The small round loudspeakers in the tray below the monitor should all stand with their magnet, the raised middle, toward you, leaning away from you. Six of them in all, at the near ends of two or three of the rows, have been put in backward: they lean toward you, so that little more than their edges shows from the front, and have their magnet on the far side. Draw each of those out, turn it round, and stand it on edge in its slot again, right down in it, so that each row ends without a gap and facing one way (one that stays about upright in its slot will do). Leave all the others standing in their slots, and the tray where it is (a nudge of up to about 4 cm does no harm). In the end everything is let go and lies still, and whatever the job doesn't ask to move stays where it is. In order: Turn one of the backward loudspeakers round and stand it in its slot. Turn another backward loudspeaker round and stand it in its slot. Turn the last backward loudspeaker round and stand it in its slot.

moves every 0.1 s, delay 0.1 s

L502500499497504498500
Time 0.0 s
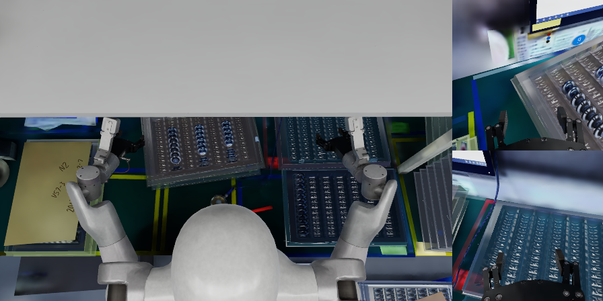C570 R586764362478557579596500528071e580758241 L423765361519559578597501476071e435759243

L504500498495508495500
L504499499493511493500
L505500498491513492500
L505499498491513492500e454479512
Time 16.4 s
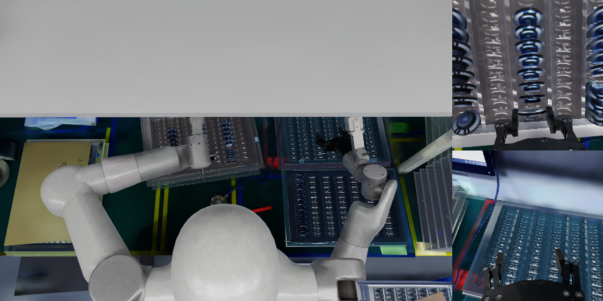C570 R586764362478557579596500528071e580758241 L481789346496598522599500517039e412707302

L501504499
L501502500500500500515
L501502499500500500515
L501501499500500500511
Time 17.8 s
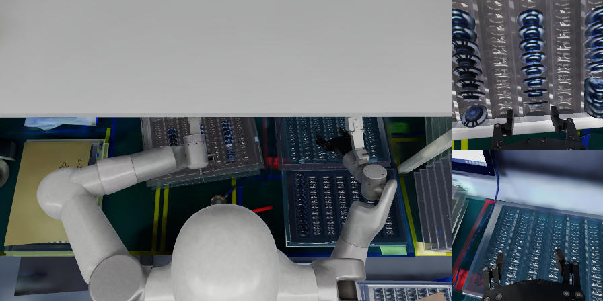C570 R586764362478557579596500528071e580758241 L477783344497597522599500516052e408706299

L476498495
L480500495
L478500494498500499500
L477500495
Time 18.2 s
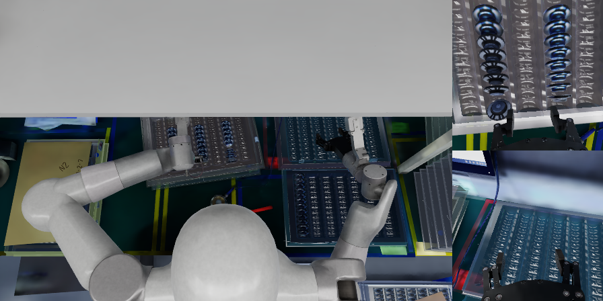C570 R586764362478557579596500528071e580758241 L469783342497598520599500516052e402706294

L483500496498499500500
L489500497
L490500498
L490500498498500500500
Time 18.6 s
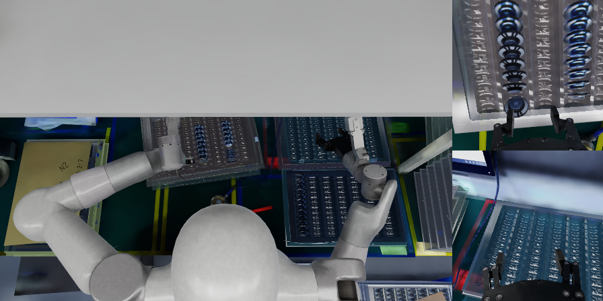C570 R586764362478557579596500528071e580758241 L462783341497598518599500516052e397707289

L491500498
L492500498
L493500498
L493500498499499499500
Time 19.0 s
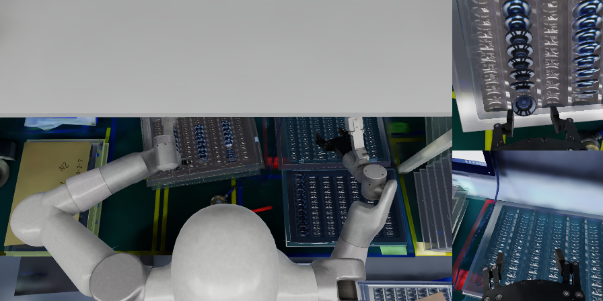C570 R586764362478557579596500528071e580758241 L460783340497599517599500516052e396708286

L493500498
L493500498498499500500
L496499499
L498499500
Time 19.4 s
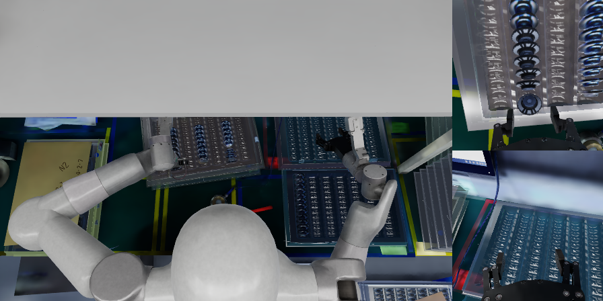C570 R586764362478557579596500528071e580758241 L458783339498599516599500517052e394708284

hold
hold
L499505499500500500500
L499510499
L499515499
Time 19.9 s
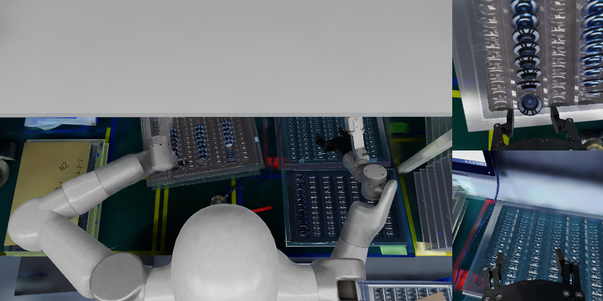C570 R586764362478557579596500528071e580758241 L457784339498599516599499516052e394709284

L500518499
L501515499e502497504
L500510499e502495505
L499503502500500500472
